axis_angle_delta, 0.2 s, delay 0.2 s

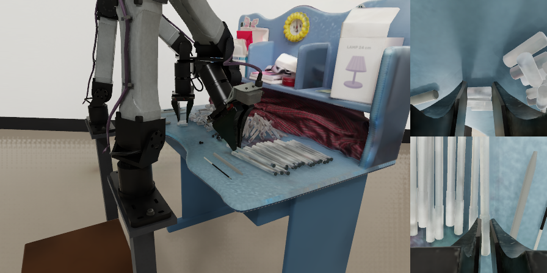R 260 -200 44, 19 -59 -79, -98 -19 -9, 8. L 269 156 13, 0 -2 -100, 89 -46 1, 24. Camera -100 -725 291, 43 83 -34, 89 -46 0

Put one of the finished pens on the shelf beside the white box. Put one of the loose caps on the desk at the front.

right position: 1.3 0.7 6.8; rotation: -0.09 0.04 1.00 17.8; gripper: 0.0
left position: -0.1 -2.5 3.7; rotation: -0.04 -0.75 -0.66 6.8; gripper: 0.0
